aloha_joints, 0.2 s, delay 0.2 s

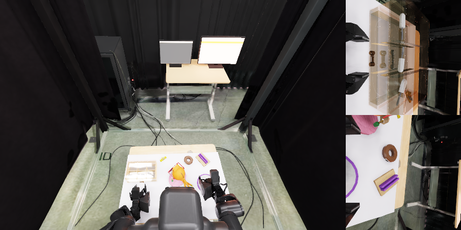R joints 27 -9 -10 -161 -18 79 -1, 364 -237 151, 82 8 -57, 12 -99 3, 105. L joints 32 62 -30 -131 47 -3 51, 334 242 35, 89 2 -46, 2 -100 0, 56. Camera -42 38 1211, 68 -4 -73, -3 -100 2
[0.556, 1.074, -0.532, -2.284, 0.825, -0.059, 0.883, 0.53, 0.468, -0.152, -0.174, -2.807, -0.312, 1.387, -0.022, 1.00]

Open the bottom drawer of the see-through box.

[0.561, 1.062, -0.541, -2.268, 0.811, -0.070, 0.875, 0.52, 0.468, -0.152, -0.174, -2.807, -0.312, 1.387, -0.022, 1.00]
